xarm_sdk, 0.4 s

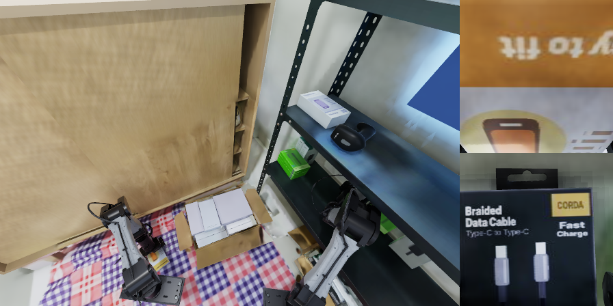R 445 -613 480, 53 -85 -1, -85 -53 -1, 97. L 175 413 24, -19 -20 -96, 72 -69 0, 98. Camera -45 -4 1214, 67 4 -74, 10 -99 3
right.set_servo_cartesian([445.1, -613.0, 479.8, -139.0, -89.1, -98.8])
right.set_gripper_position(840)
left.set_servo_cartesian([175.2, 413.1, 24.3, 179.8, 15.9, 46.1])
left.set_gripper_position(844)

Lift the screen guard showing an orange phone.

right.set_servo_cartesian([445.4, -612.2, 471.1, -184.1, -88.2, -53.6])
right.set_gripper_position(850)
left.set_servo_cartesian([176.6, 413.7, 21.0, 179.8, 15.9, 45.2])
left.set_gripper_position(850)
